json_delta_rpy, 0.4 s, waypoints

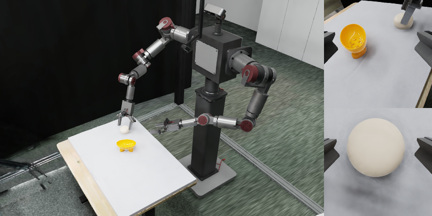R 540 -230 33, 34 16 -93, 43 -90 0, 82. L 456 17 151, 59 -71 -40, -80 -57 -16, 82. Camera 1247 1303 1346, -46 -68 -56, -83 56 0

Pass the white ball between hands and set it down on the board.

{"right": {"position": {"x": 1.1, "y": 1.7, "z": -14.0}, "rotation": {"roll": -0.1, "pitch": 0.3, "yaw": 0.1}}, "left": {"position": {"x": 1.1, "y": -1.4, "z": 1.5}, "rotation": {"roll": 0.4, "pitch": 0.4, "yaw": -0.1}}}
